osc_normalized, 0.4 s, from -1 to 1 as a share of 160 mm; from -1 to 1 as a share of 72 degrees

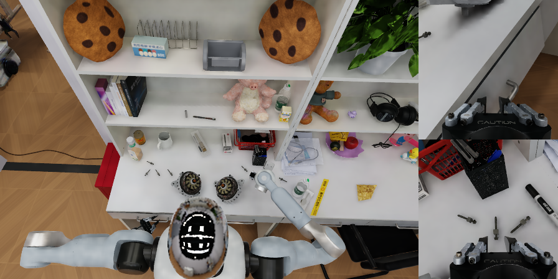R 508 -264 61, 47 2 -88, -38 -90 -21, 29. L 274 275 -48, 66 -37 -66, -71 -59 -38, 22. Camera -143 -26 1368, 57 2 -82, 5 -100 1

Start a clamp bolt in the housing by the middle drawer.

[0.005, 0.001, -0.049, 0.002, 0.000, 0.000, 0.40, 0.064, 0.003, 0.003, 0.000, 0.000, 0.000, 0.55]
